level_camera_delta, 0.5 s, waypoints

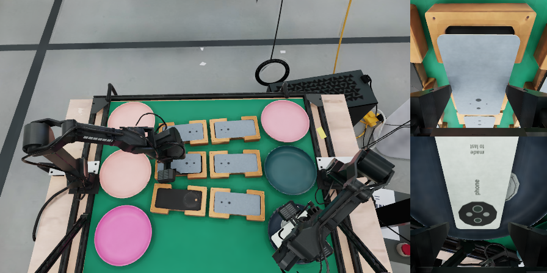R 316 934 100, 35 90 24, -57 0 82, 79. L -122 936 330, 42 91 -1, -2 2 100, 73. Camera 989, -2 91 42, 100 2 0

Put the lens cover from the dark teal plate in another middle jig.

R500505500500500500501 L502505501500500499460
